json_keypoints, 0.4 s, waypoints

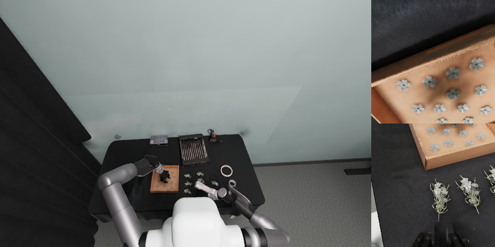R 319 -41 46, 29 68 -67, 92 -39 0, 17. L 425 163 55, -10 -24 -97, 92 -39 0, 31. Camera -63 29 1277, 65 -1 -76, -3 -100 -1
{"right": {"points": [284.2, -123.5, 126.7, 302.3, -34.2, 46.5, 335.9, -48.5, 46.5]}, "left": {"points": [437.0, 192.2, 170.7, 448.2, 153.3, 54.9, 401.3, 173.3, 54.9]}}

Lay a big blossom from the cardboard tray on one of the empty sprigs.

{"right": {"points": [284.2, -123.6, 126.7, 302.3, -34.4, 46.5, 335.8, -48.6, 46.5]}, "left": {"points": [440.9, 200.9, 130.1, 451.7, 162.4, 14.2, 405.3, 182.2, 14.2]}}
